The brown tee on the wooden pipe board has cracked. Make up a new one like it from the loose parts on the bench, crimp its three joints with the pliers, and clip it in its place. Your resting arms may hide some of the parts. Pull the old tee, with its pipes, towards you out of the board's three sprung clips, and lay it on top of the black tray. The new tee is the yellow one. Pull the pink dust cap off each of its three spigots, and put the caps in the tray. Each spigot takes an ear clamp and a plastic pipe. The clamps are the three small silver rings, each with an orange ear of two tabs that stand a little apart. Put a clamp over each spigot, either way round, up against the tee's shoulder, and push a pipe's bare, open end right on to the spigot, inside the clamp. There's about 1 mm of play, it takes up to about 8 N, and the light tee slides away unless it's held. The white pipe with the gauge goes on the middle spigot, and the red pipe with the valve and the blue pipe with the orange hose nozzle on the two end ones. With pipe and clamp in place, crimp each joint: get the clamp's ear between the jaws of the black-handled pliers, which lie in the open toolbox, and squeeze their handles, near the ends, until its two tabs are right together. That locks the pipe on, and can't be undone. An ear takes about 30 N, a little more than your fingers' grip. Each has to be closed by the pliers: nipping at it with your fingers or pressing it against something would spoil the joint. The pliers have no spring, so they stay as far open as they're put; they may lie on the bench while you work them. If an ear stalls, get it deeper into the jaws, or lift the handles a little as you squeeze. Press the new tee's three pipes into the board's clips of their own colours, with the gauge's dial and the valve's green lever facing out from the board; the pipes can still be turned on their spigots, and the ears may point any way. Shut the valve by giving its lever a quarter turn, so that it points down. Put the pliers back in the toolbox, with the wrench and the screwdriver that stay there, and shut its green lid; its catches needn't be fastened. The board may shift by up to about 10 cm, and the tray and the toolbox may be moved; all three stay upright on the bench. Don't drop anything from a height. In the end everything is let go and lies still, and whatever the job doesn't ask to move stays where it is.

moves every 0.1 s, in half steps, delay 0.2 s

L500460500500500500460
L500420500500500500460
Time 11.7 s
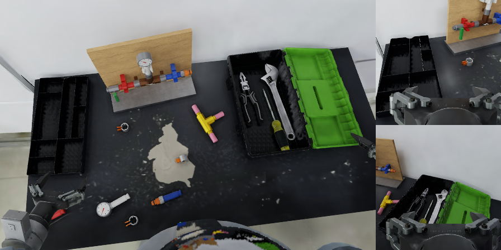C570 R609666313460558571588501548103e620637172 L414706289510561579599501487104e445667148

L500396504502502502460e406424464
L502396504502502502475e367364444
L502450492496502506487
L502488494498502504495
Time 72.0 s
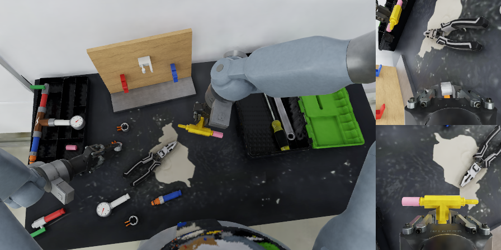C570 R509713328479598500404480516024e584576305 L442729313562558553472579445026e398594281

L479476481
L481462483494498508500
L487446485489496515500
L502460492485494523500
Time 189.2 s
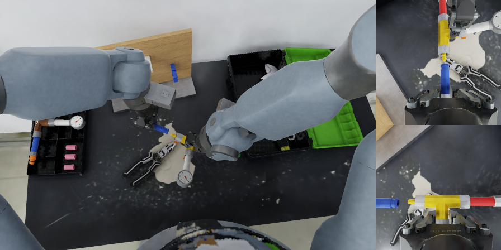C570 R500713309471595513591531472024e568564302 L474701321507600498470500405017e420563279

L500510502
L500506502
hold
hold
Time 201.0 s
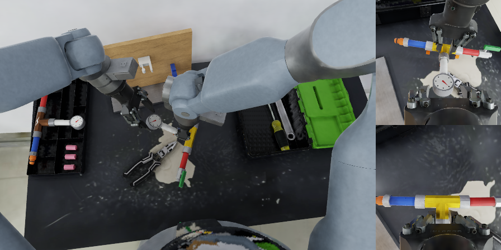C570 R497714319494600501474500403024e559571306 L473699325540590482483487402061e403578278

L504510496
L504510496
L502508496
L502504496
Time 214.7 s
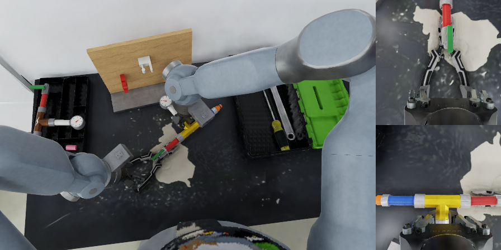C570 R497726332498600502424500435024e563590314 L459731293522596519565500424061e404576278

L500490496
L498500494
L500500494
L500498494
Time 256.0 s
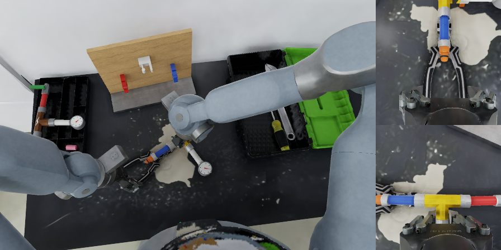C570 R497727317496600506580500560024e574600315 L456733293524595518559501419082e404577278

R498500496 L496500496498500500481
R498500496 L496498496500500500481
R498500496 L498498494500500500481
R498500496 L496496494498500500490
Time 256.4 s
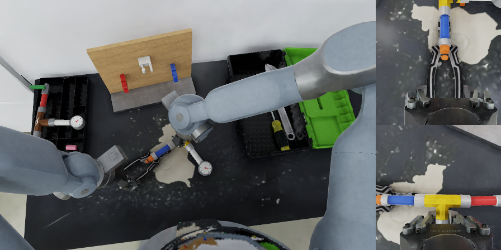C570 R497727317496600506580500560024e574600315 L456733293524595519559501419069e404576277

L498496494498500500490
L500498498500498498490
hold
hold
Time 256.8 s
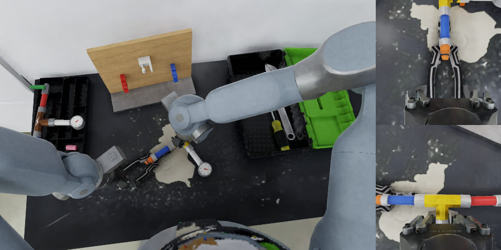C570 R497727316496600505580500560024e574600315 L455732292524595518559500419069e403576277

L500498500500500500514
L500498500500500500512
L500498500500500500509
hold
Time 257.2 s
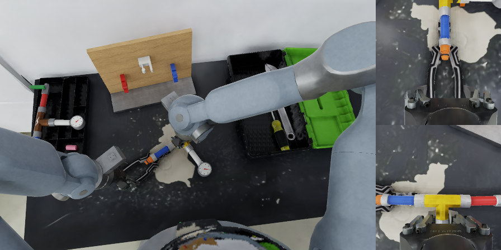C570 R496727316496600505580500560024e574600315 L455732292524595518559500419078e403576276

hold
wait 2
L504482502
L510464507502498500500
L508474504
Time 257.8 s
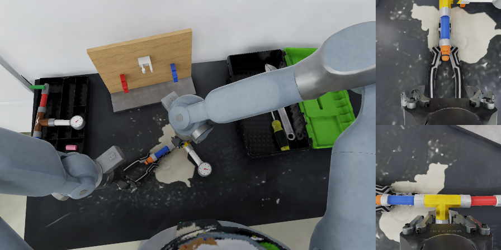C570 R496727316496600505580500560024e574600315 L455731292524595518559500419079e403575276

L504492498
L500500498
hold
hold
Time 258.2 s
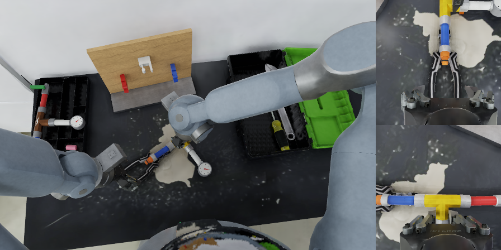C570 R496727316496600505580500560024e574600315 L457728293524595519560501420079e403572274

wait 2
L500500500500500500460
L500500500500500500460
L500500500500500500460
L500500500500500500472
L500500500500500500483
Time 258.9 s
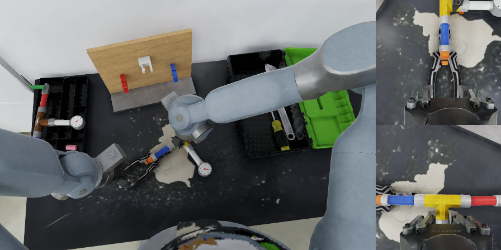C570 R497727316496600505580500560024e574600315 L457728293524595519560501420044e403572274

L500500500500500500492
hold
hold
hold
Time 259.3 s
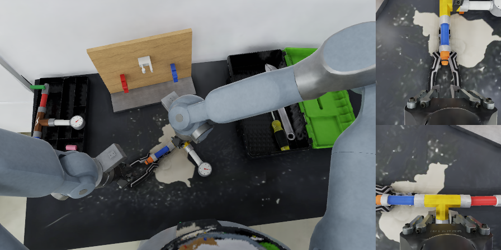C570 R497727316496600505580500560024e574600315 L457728293524595519560501420022e403572274

hold
L500506500
L498512500498500502500
L500514500
L500514504
L498514504
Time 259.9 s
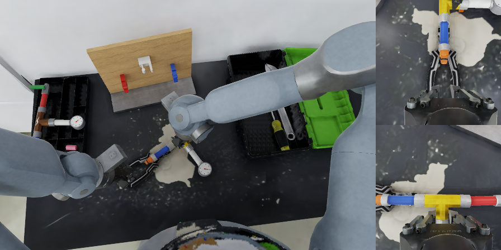C570 R497727316496600505580500560024e574600315 L457729292524595518560500420022e403573275

L498514504
L500510504
L500506504
L500502504
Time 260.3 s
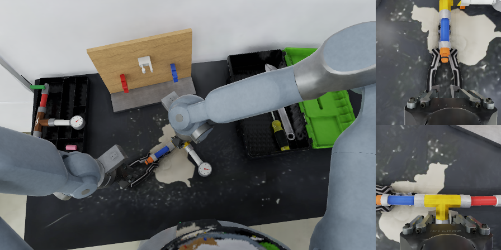C570 R497727316496600505580500560024e574600315 L456731292524595518560500420022e404575276

hold
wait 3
L500500502498502500520
L500500502498502500520
L500500504500500500514
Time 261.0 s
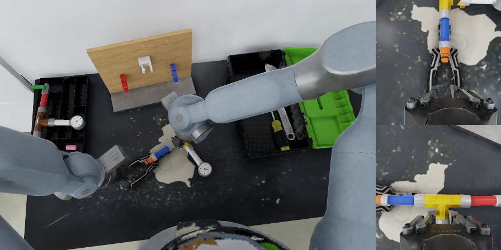C570 R497727316496600505580500560024e574600315 L456732292524595518560500420025e404576277

hold
hold
hold
hold
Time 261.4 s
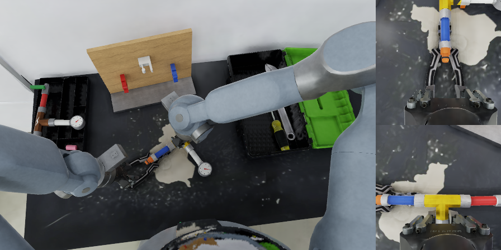C570 R497727316496600505580500560024e574600315 L456732292524596517559500419040e404575277

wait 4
L500500500500500500509
L500500500500500500509
L500500500500500500506
hold
hold
hold
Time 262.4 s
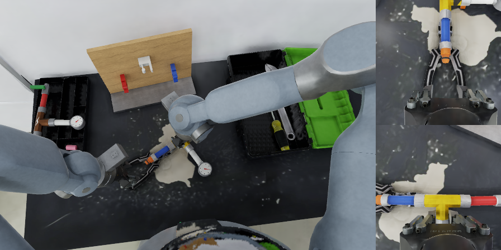C570 R497727316496600505580500560024e574600315 L456732293524596518559500420048e404575277

hold
R500502500 L498482498498500502500
R500504500 L498468498
R500504500 L502464498500502504500
R500506498 L500474494
R500504498e506520500 L502478496498500502500
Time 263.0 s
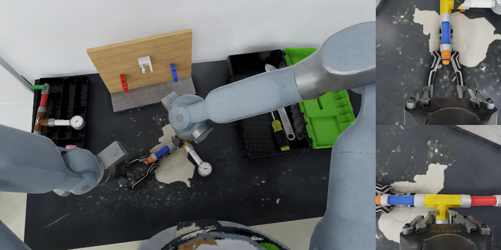C570 R497727316496600506580500560024e574600315 L456728293523596517560500420048e405572275

R500504498e508522500 L500482498
L502484498
L502488496
R498502500 L500488494498502502500
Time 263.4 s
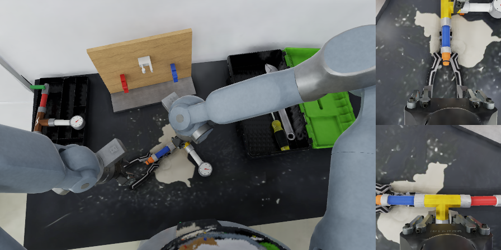C570 R497728316496600505580500560024e575602315 L456724293521596517560501420048e406567272

L500488496
L500488498
Re504514500 L502492496
Re504514500 L500496496
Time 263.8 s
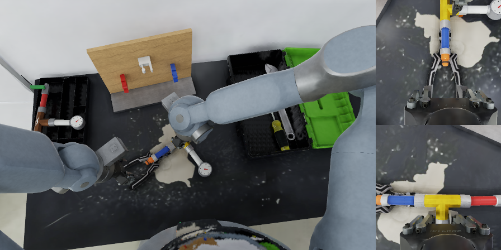C570 R497728316496600505580500560024e576603315 L456721293521597516559500419048e406565271

L500498496
hold
hold
hold
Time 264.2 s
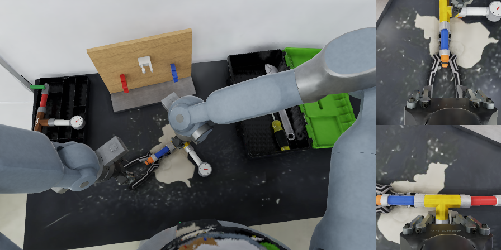C570 R497728316496600505580500560024e576604315 L456721293521597516559500419048e406564270

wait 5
L483496515506498502500e498496494
L440484558522494507500e488486473
L387464607539490510500e471476448
L345438633553486513500e461472425
L324416629561484516500e455474411
L331406602557486514500e456480409
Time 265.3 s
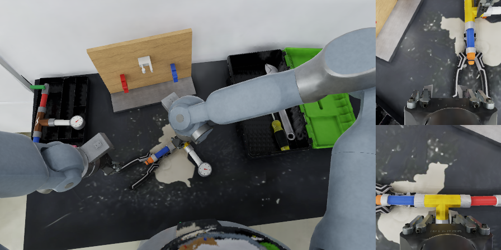C570 R497728316496600505580500560024e576604315 L437714310513591540562524425048e402560261

L353412569549488511500e461488415
L385426545540490508500e470494432
L429454522524492503500e481498457
L469480510510496501500e491500481
